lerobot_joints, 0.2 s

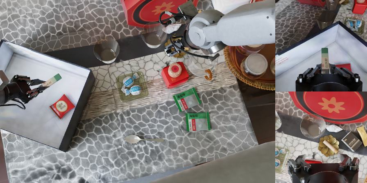R joints 34 49 -115 92 127 -17 21, 493 -251 135, 26 6 -96, 22 -97 0, 87. L joints 37 -54 -1 -65 3 9 64, 512 210 98, 19 -58 -79, -95 -31 0, 20. Camera 124 11 1200, 24 -8 -97, -31 -95 0
{"right_j1.pos": 34.3, "right_j2.pos": 48.6, "right_j3.pos": -114.9, "right_j4.pos": 91.9, "right_j5.pos": 127.4, "right_j6.pos": -16.9, "right_j7.pos": 21.0, "right_grip.pos": 99, "left_j1.pos": 37.4, "left_j2.pos": -54.3, "left_j3.pos": -1.5, "left_j4.pos": -65.4, "left_j5.pos": 3.4, "left_j6.pos": 9.3, "left_j7.pos": 63.9, "left_grip.pos": 22}

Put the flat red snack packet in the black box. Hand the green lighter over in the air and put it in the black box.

{"right_j1.pos": 31.4, "right_j2.pos": 47.3, "right_j3.pos": -112.0, "right_j4.pos": 89.4, "right_j5.pos": 133.1, "right_j6.pos": -14.2, "right_j7.pos": 25.5, "right_grip.pos": 100, "left_j1.pos": 37.1, "left_j2.pos": -56.9, "left_j3.pos": -0.5, "left_j4.pos": -59.3, "left_j5.pos": 4.4, "left_j6.pos": 5.7, "left_j7.pos": 61.7, "left_grip.pos": 7}
